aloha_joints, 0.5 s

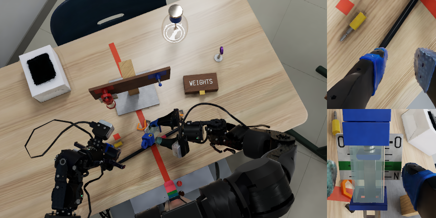R joints 14 38 -64 66 -19 -10 40, 240 -17 100, 40 89 -22, 68 -13 72, 51. L joints -10 -43 26 103 -59 -20 71, 231 109 136, 9 -48 -87, -72 -64 27, 22. Camera 76 21 1105, 21 -9 -97, -39 -92 0
[-0.178, -0.747, 0.456, 1.801, -1.033, -0.348, 1.243, 0.25, 0.238, 0.657, -1.110, 1.156, -0.330, -0.183, 0.695, 0.56]

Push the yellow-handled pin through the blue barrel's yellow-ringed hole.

[-0.309, -0.795, 0.651, 1.752, -0.853, -0.560, 1.191, 0.26, -0.039, 0.758, -1.015, 1.324, -0.220, -0.382, 0.669, 0.40]
